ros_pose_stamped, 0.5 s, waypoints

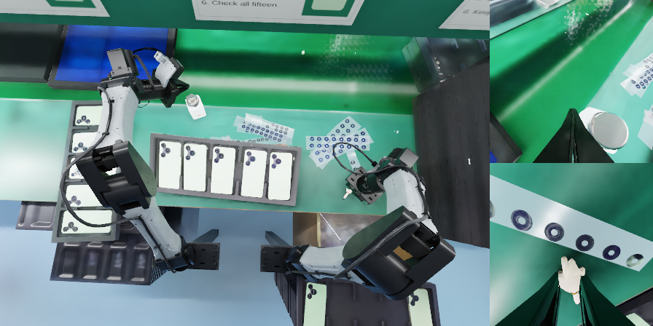R 235 -369 13, -1 1 -100, -74 -67 0, 24. L 531 199 114, 47 -63 -61, -76 -64 8, 0. Camera 149 -7 780, 20 0 -98, 4 -100 0
right_pose: {position: {x: 0.2350, y: -0.3687, z: 0.0131}, orientation: {x: -0.914, y: 0.406, z: 0.007, w: 0.003}}
right_gripper: {position: 0.0242}
left_pose: {position: {x: 0.5311, y: 0.1990, z: 0.1137}, orientation: {x: 0.821, y: -0.362, z: 0.384, w: 0.217}}
left_gripper: {position: 0.0000}

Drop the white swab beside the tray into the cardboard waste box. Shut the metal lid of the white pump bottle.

right_pose: {position: {x: 0.2351, y: -0.3653, z: 0.0090}, orientation: {x: -0.914, y: 0.406, z: 0.015, w: 0.008}}
right_gripper: {position: 0.0000}
left_pose: {position: {x: 0.4967, y: 0.1861, z: 0.1459}, orientation: {x: 0.812, y: -0.367, z: 0.407, w: 0.199}}
